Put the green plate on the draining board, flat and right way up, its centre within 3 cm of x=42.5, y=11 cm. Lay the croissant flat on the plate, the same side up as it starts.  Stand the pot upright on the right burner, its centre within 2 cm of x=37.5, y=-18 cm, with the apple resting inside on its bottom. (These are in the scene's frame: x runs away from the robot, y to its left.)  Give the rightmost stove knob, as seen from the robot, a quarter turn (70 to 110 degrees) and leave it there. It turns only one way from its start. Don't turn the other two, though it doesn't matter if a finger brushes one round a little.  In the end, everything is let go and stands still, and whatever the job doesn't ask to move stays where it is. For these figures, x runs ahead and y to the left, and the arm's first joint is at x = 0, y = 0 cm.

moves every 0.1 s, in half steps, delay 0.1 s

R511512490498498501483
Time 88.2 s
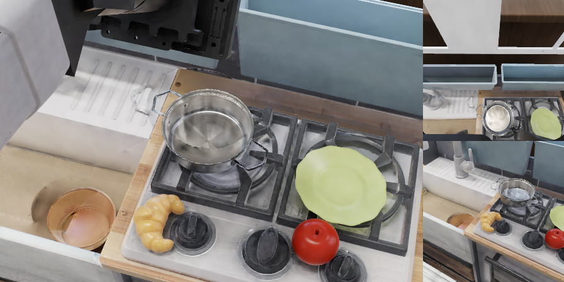C556 R493592335522566571596499472073

R521524481494496501483
R533544467489490501493
R542564457483486502509
R523560465484484504500
R521564464483482504500
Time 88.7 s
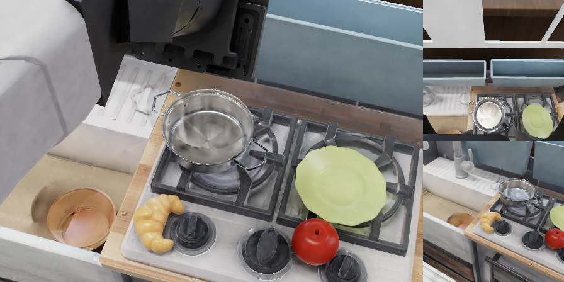C556 R501596330522569569596498472057

R522570460482478506500
R528580453480480507500
R536584447480480507500
R533588450479478509500
R533594450477478509500
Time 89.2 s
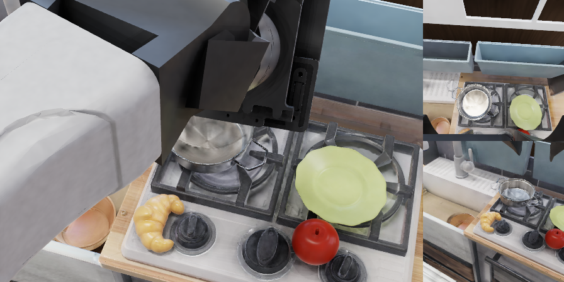C556 R511605322517573566598496479057

R531598448477478511500
R529598448477476511500
R529594448477476511500
R527594449476476513500
R518590451478478513500
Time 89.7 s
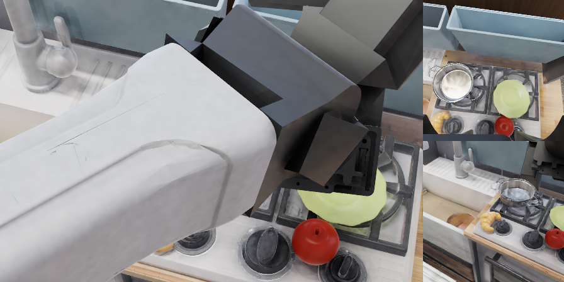C556 R521616314513579560599495486057

R509582455480480514500
R500572459482482514500
R489558468486486515500
R484558473486488515500
R482556475485488517500
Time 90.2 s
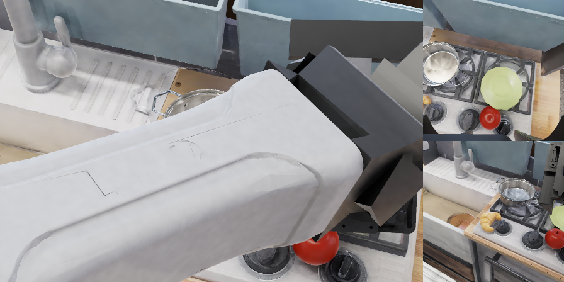C556 R527623310509582556600494493057

R482558475485490517500
R483556475485492517500
R483552475485492517500
R481546479488494516500
R478546482488494516500
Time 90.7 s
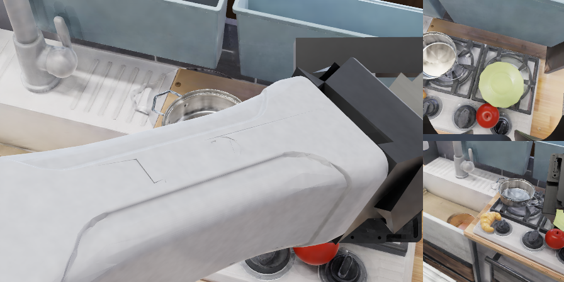C556 R528628309506585553600495497057

R477544486488494514500
R477544486488496516500
R477542486490496514500
R479538485490498514500
R479534485491498512500
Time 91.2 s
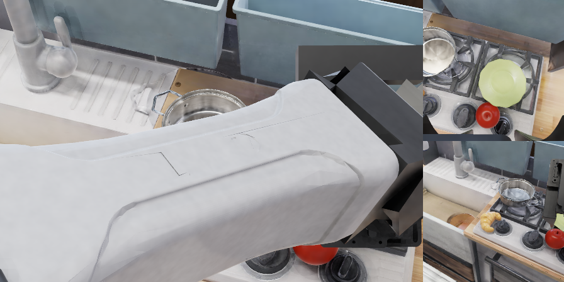C556 R528629309504585552600496498057

R479534486491496512500
R479534486491496512500
R479530485491498512500
R483520487494498509500
R487510493497500505500
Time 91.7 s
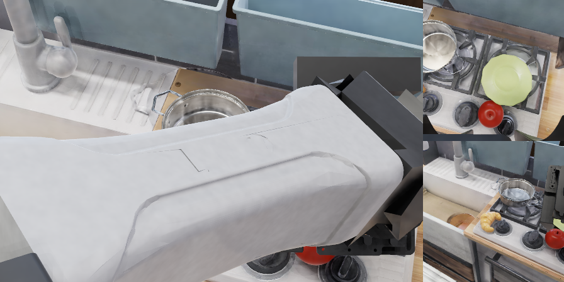C556 R526633307500587549600500499057

R493504496
R496500499
hold
hold
hold
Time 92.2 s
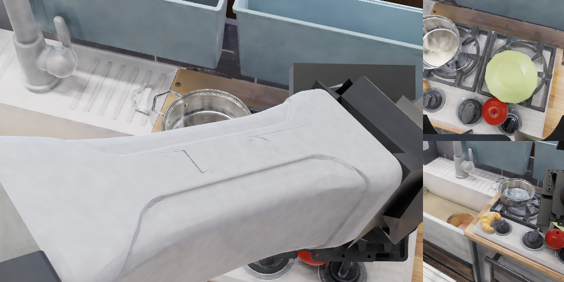C556 R526633307499588548600502499057

hold
R501510506
R501520513
R502532519
R506536526
R513532530503500495500
R518520527506502493500
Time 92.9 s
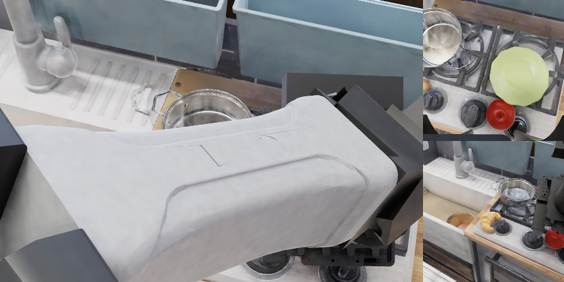C556 R523639308495588546600505500057

R520514526506502491500
R519512523506504491500
R517516525504502493500
R516514520504502493500
R516514520504502493500
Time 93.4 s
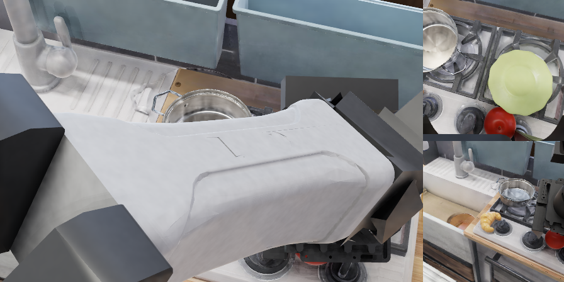C556 R524642310496588547600505500057

R516514518504504493500
R516512518504504493500
R515510516504502493500
R515510516504502493500
R514510518504502493500
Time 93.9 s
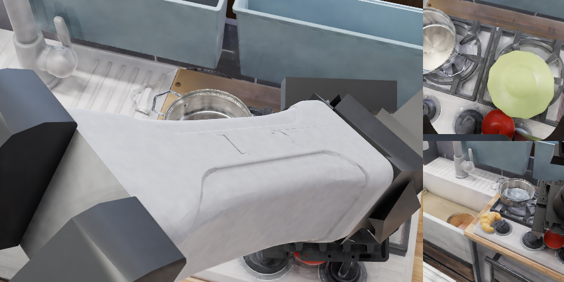C556 R524642310496588547600505500057

R514510518504502493500
R514510518504502493500
R514510518504500493500
R514510518504500493500
R514510518504500493500
R514510518504500493500
R514510518504500493500
R514510518504500493500
R514510518504500493500
R514510518504500493500
R513502515504500493500
R511494513504500493500
R513488515504500493500
R516482518504500493500
R516482518504500493500
R516484518504500493500
R516482518504500493500
R516484518504500493500
R516484518504500493500
R516482518504500493500
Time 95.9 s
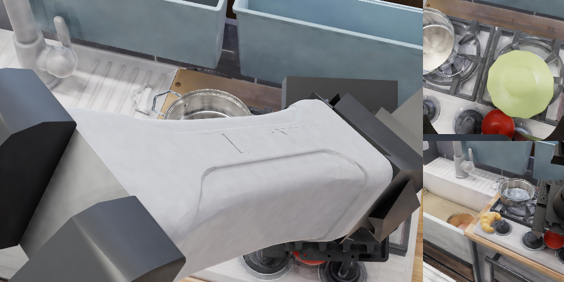C556 R524642311496588547600505499057

R515484514504500493500
R515490508503502495500
R510496500
R508498500
R506498499
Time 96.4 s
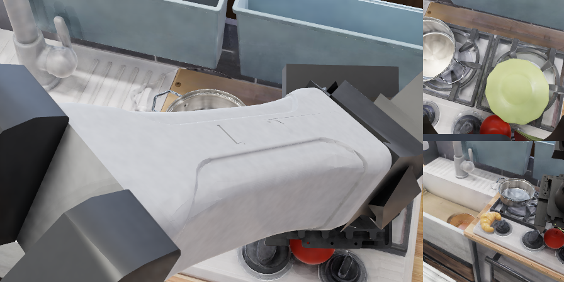C556 R525641313498587549600503500057

R506498499
R504498499
R504498499
hold
R502502499
R500508498
R499512498
R499516496
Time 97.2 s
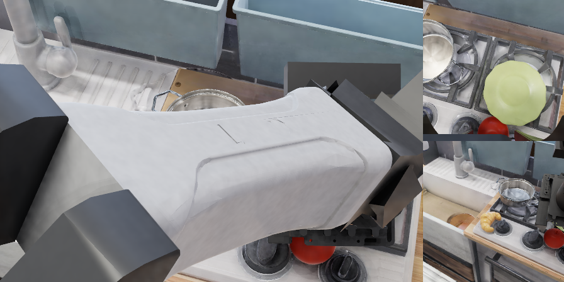C556 R526640314499587550600501500057

R496520493
R492524492
R490526489
R489528487495500505500
R485528486495500505500
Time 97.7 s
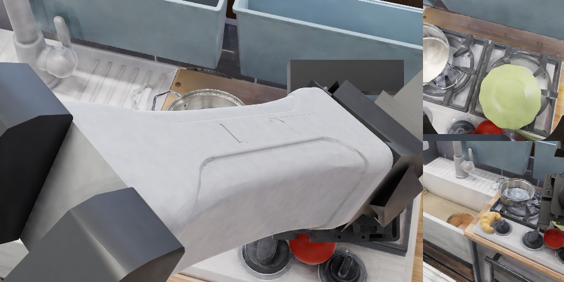C556 R527640315501586551600499500057

R483526484494500507500
R483524484494500507500
R483522484494500507500
R483522484494500507500
R485520486495500505500
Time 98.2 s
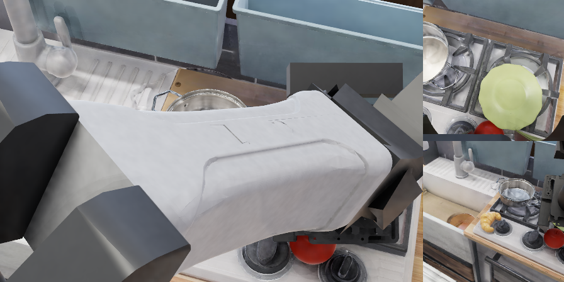C556 R526642314500586550600500500057

R490514489
R497506495
hold
hold
hold
R502498500500500500471
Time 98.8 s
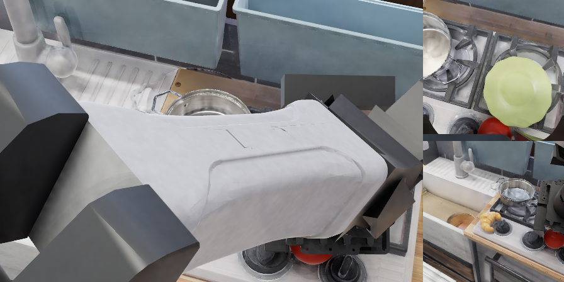C556 R525644313499587549600502499051

R502498500500500500471
R502498500500500500484
R502498500500500500486
R502498500500500500487
R502498500500500500487
R499488498
R498478493
R491458494502496500490
R485438492504494499490
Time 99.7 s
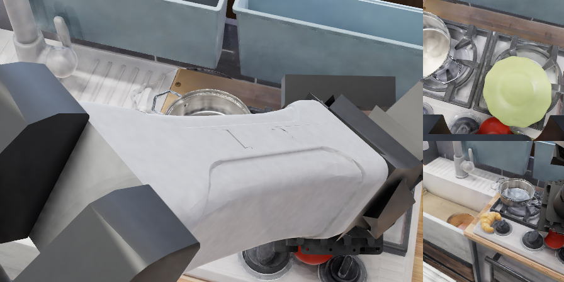C556 R525643312498588548600503499041

R466414520511488497490
R449396547516482494490
R436406569518480494490
R426424576519480498490
R427442571516484504490
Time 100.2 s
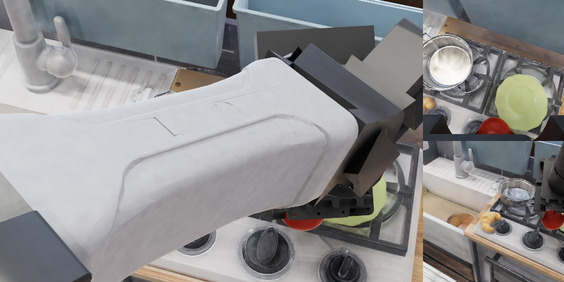C556 R519631320498585553600497509041

R431456570516488504490
R436458577518488502490
R437462581520488501490
R443472587523490498490
R452482587524490496490
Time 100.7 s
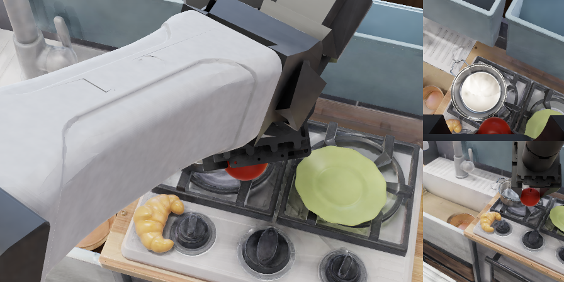C556 R504629333490581557598498520041

R459492581521490497490
R476498554515496499490
R485514535510498500490
R486520525511498499490
R482528522508496500490
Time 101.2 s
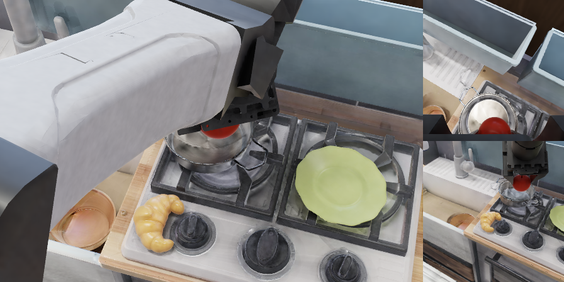C556 R501630342489577563597495523041

R482524516506494499490
R488518516506496499490
R491514512506498499490
R489516510
R488518507
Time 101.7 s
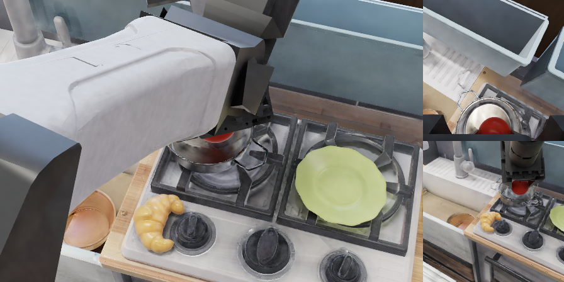C556 R500634343489576564597494524041

R488518505
R488518505
R488516505
R488510505
R488506505
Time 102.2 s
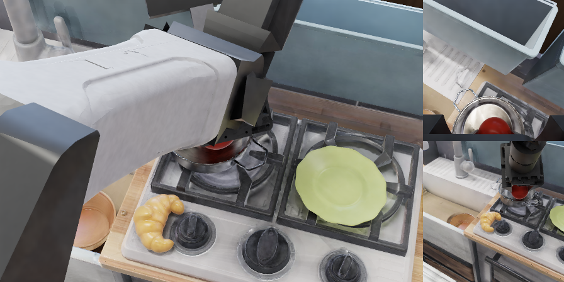C556 R501638343489576564597494524041

R486502505
R487502503
R485504501
R485504501
R487502501
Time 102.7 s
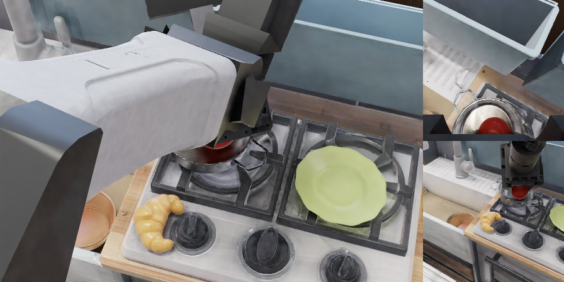C556 R500638343489576564597494524041

R491500502
R494500499
R496500499
R497500497
R497500497
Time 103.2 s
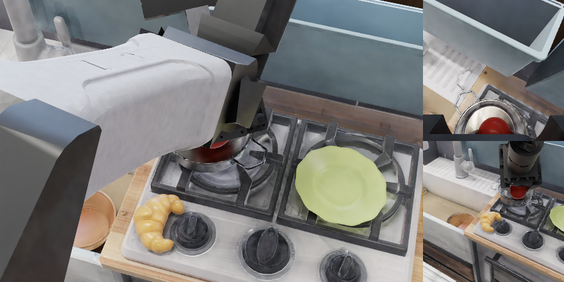C556 R499638344489575565597494524041

R497500497
R497498497
R497500497
R497500497
R497498497
R497500497
R497500497500498502514
R497500497500498502513
R497500497500498502511
hold
R501494502
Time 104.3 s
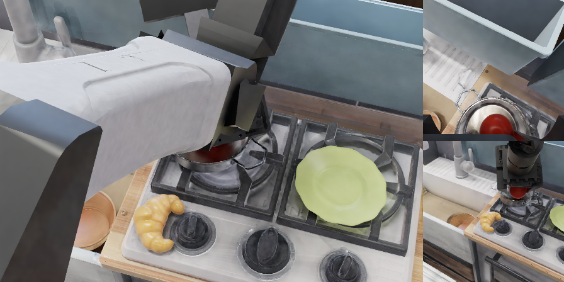C556 R499639343488576564597495524053

R501494502
R501494502
R504482499
R505470495
R512452486501494488500
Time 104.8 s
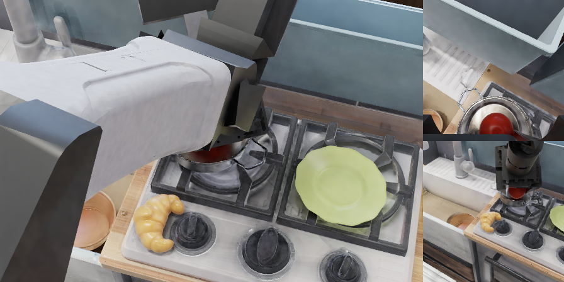C556 R498639342486576563597497525053

R516436483504486476500
R534432471505478464500
R547440458503474453500
R560456447500472449500
R564472440497472446500
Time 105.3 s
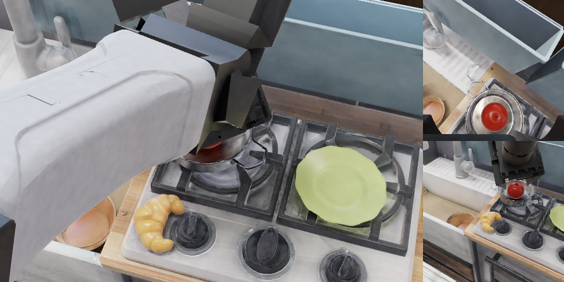C556 R500627337489575565591480537053

R569490429493470447500
R572506419490470448500
R559510436490478458500
R560512441492476459500
R563512444493474455500
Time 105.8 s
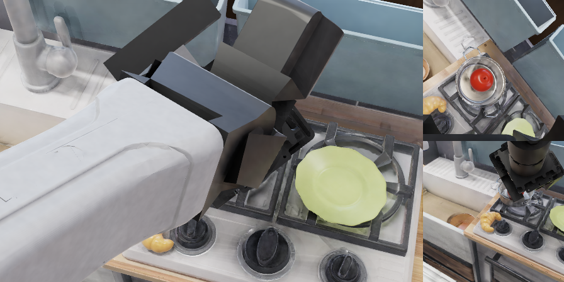C556 R512626324500577564574457552053

R553512451495478462500
R551514459496476460500
R551512469498470456500
R556516473499468452500
R561512478503470453500
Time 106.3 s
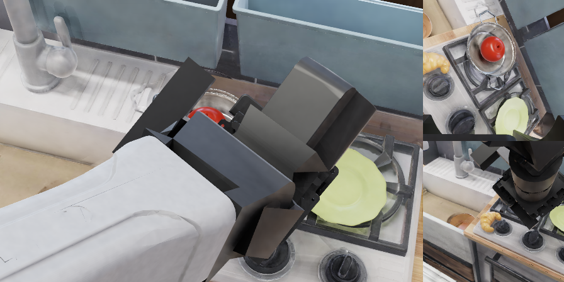C556 R520632313506580560557448563053

R555504493507472456500
R544494505509478465500
R539494510509478465500
R536496511507480465500
R535502507506480467500
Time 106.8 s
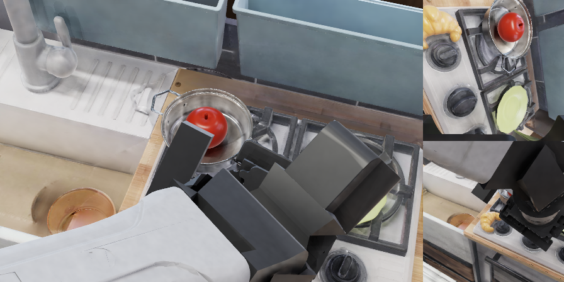C556 R525634312510578562541440568053

R533500506506482468500
R531496508507488473500
R528500513504488474500
R523504516504488476500
R523506516503490478500
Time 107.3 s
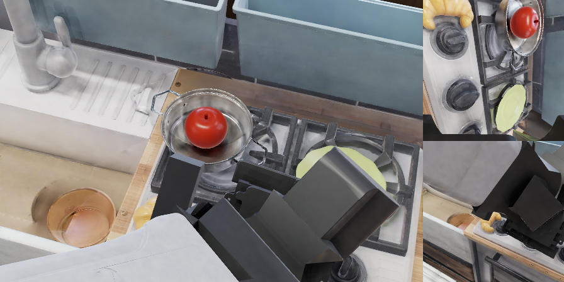C556 R527636312514575565526434570053

R519506513502494482500
R518502509503496486500
R519498507503498488500
R517500506502500490500
R513502505500500492500
